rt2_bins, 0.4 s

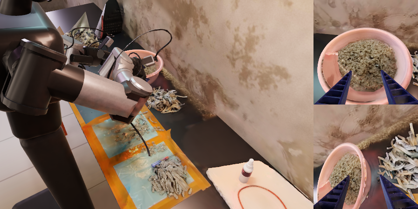R 469 103 141, 75 31 -59, -12 -81 -57, 62. L 416 265 142, 88 11 -45, 13 -99 1, 61. Camera -16 -743 839, 40 61 -68, 84 -54 0

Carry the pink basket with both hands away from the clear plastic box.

0 146 136 132 125 120 147 103 155 165 132 112 137 132 103
